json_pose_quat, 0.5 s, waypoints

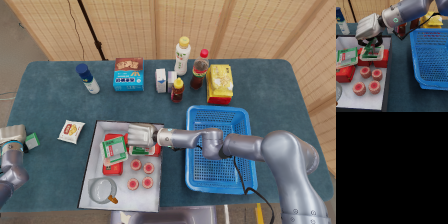R 429 33 98, -1 0 -100, 11 99 -1, 13, tips -14 93 105, -34 113 132, -34 80 85, -48 80 71, -62 79 58. L 497 537 11, -6 16 -98, 96 29 -1, 73, tips -5 78 133, 8 140 143, 19 78 94, 34 77 79, 51 79 68. Camera 199 -22 831, 41 -7 -91, -12 -99 2
{"right": {"position": [0.429, 0.033, 0.098], "rotation": [0.003, -0.053, -0.999, 0.002], "gripper": 0.013, "thumb": [-0.014, 0.093, 0.105], "index": [-0.034, 0.113, 0.132], "middle": [-0.034, 0.080, 0.085], "ring": [-0.048, 0.080, 0.071], "little": [-0.062, 0.079, 0.058]}, "left": {"position": [0.497, 0.537, 0.011], "rotation": [0.074, -0.596, -0.799, -0.046], "gripper": 0.073, "thumb": [-0.005, 0.078, 0.133], "index": [0.008, 0.140, 0.143], "middle": [0.019, 0.078, 0.094], "ring": [0.034, 0.077, 0.079], "little": [0.051, 0.079, 0.068]}}

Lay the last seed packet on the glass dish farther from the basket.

{"right": {"position": [0.431, 0.033, 0.100], "rotation": [0.002, -0.055, -0.998, 0.004], "gripper": 0.075, "thumb": [-0.022, 0.082, 0.125], "index": [-0.036, 0.137, 0.136]}, "left": {"position": [0.496, 0.535, 0.007], "rotation": [0.076, -0.596, -0.798, -0.045], "gripper": 0.034, "thumb": [-0.007, 0.088, 0.121], "index": [0.008, 0.124, 0.142]}}
